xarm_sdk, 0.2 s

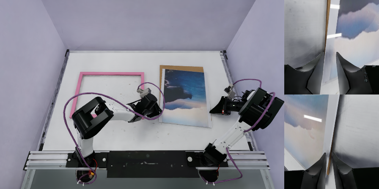R 270 -389 18, 39 67 -63, 8 -71 -70, 9. L 267 -76 22, 52 -54 -66, 3 -77 64, 20. Camera -156 28 934, 51 0 -86, 0 -100 0
right.set_servo_cartesian([270.4, -388.9, 18.0, -132.1, -19.4, -13.5])
right.set_gripper_position(86)
left.set_servo_cartesian([267.3, -76.1, 21.9, 136.1, -22.6, 22.5])
left.set_gripper_position(183)

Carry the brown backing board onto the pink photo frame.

right.set_servo_cartesian([255.1, -366.3, 20.8, -128.6, -12.1, -12.4])
right.set_gripper_position(77)
left.set_servo_cartesian([253.1, -95.7, 39.4, 131.1, -20.2, 22.5])
left.set_gripper_position(182)
